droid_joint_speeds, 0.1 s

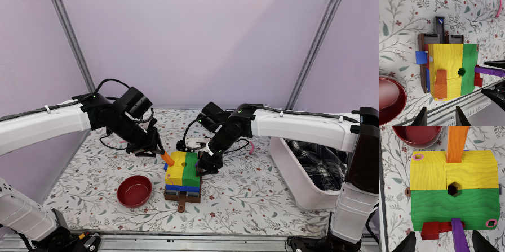R joints 55 105 89 -51 -13 -26, 214 -19 150, 5 44 -90, 99 -10 1, 67. L joints -44 85 76 -54 13 -46, 227 125 198, 18 -47 -87, -8 -88 46, 34. Camera -172 9 649, 77 2 -64, 2 -100 -1

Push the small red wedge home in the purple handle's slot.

[0.01, 0.00, 0.02, 0.00, 0.00, 0.01, 0.28, 0.00, 0.00, 0.00, 0.00, 0.00, 0.00, 0.64]
